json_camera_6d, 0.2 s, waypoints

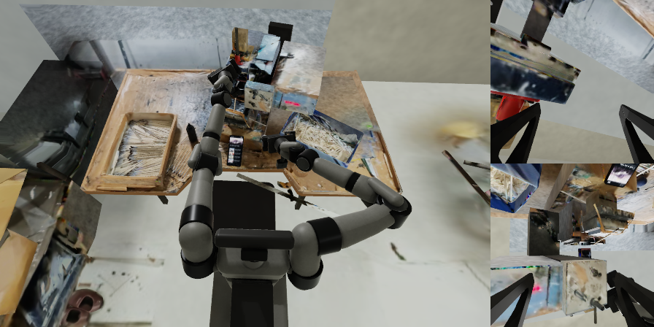R 125 -116 1077, -17 -46 87, -98 17 -10, 89. L -99 -426 1140, -16 -69 70, -85 45 26, 89. Camera 1192, -1 -52 -86
{"right": {"position": [0.125, -0.116, 1.077], "rotation": [0.097, 0.873, 0.478, -0.981, 0.166, -0.103], "gripper": 0.089}, "left": {"position": [-0.099, -0.426, 1.140], "rotation": [0.500, 0.560, 0.661, -0.852, 0.455, 0.259], "gripper": 0.089}}

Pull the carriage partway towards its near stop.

{"right": {"position": [0.126, -0.117, 1.077], "rotation": [0.097, 0.873, 0.478, -0.981, 0.166, -0.104], "gripper": 0.089}, "left": {"position": [-0.096, -0.426, 1.140], "rotation": [0.498, 0.570, 0.654, -0.855, 0.451, 0.258], "gripper": 0.090}}
